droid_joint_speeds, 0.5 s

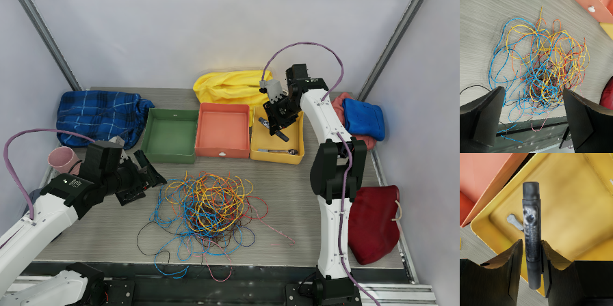R joints 7 135 128 -61 -20 -30, 511 -197 106, 30 38 -87, 67 -74 -9, 19. L joints -20 62 48 -35 4 -49, 258 173 156, 58 -29 -76, 29 -80 53, 76. Camera -92 -34 866, 55 -1 -84, 1 -100 2

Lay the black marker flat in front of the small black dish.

[0.07, -0.31, -0.43, 0.11, -0.27, 0.41, 1.00, -0.04, -0.10, -0.19, 0.36, 0.17, -0.29, 0.30]
